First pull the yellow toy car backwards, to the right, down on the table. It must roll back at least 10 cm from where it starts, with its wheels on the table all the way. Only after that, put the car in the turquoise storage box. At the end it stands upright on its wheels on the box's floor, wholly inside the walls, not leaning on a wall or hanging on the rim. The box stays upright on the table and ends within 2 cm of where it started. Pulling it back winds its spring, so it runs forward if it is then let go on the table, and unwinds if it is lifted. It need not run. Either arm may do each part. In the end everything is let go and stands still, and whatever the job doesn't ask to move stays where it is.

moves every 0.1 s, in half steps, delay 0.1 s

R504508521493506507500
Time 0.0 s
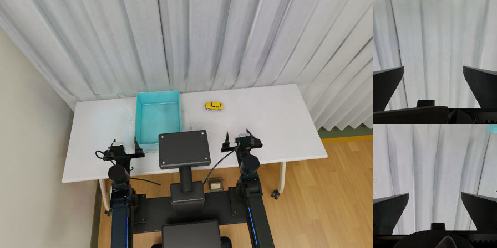C560 R556713362490505599401503490084 L433714353490507599401498490085

R505516541486510516500
R511514556485518524500
R512502566486520531500
R511492572488522533500
R509494574488522533500
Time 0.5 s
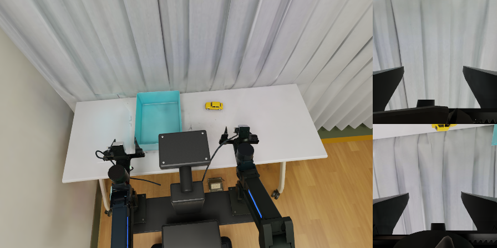C560 R556722373498524597401488500084 L433714353490507599401498490085

R510504570484524532500
R508508567484524532500
R508512565482524532500
R506518563478522532500
R507520561476522531500
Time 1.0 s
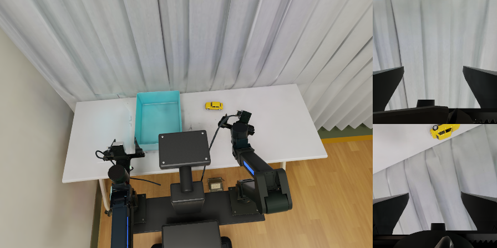C560 R557728390506543590409465523084 L433714353490507599401498490085

R507524557476524531500
R503526555476522531500
R503526555476522531500
R502526553476522531500
R500528550474522531500
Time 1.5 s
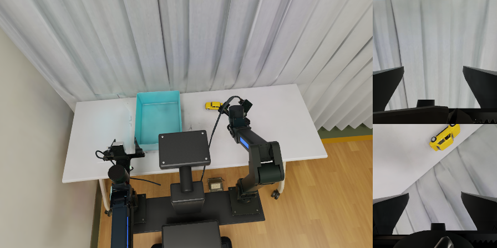C560 R558734403508562578426451546084 L433714353490507599401498490085

R498530546474522531500
R499532544474520531500
R499532542474520531500
R499530540474522531500
R495530538472522531500
